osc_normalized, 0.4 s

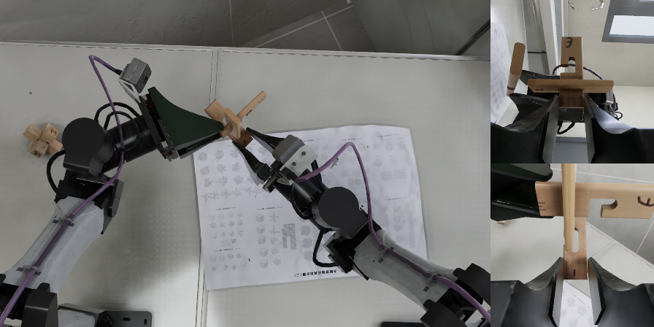R 330 49 171, 66 75 5, 75 -66 0, 27. L 334 97 233, 46 -89 -1, 3 0 100, 27. Camera 146 42 1028, 17 1 -99, 4 -100 0

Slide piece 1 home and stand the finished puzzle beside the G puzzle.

[-0.001, -0.001, 0.000, 0.000, 0.000, 0.000, 1.00, -0.005, 0.000, 0.000, 0.000, 0.000, 0.008, 1.00]
